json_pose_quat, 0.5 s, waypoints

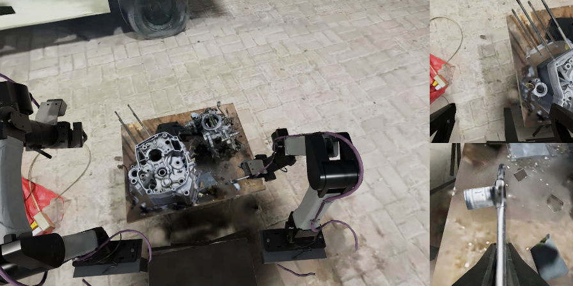R 241 -196 19, -4 66 -75, 95 25 17, 9. L 271 360 303, 46 1 -89, 2 -100 0, 90. Camera -118 -36 872, 52 -4 -85, -7 -100 0
{"right": {"position": [0.241, -0.196, 0.019], "rotation": [0.227, -0.545, -0.759, -0.275], "gripper": 0.009}, "left": {"position": [0.271, 0.360, 0.303], "rotation": [0.002, -0.972, -0.007, -0.236], "gripper": 0.090}}

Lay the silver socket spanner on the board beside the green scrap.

{"right": {"position": [0.235, -0.195, 0.019], "rotation": [0.235, -0.546, -0.756, -0.274], "gripper": 0.000}}
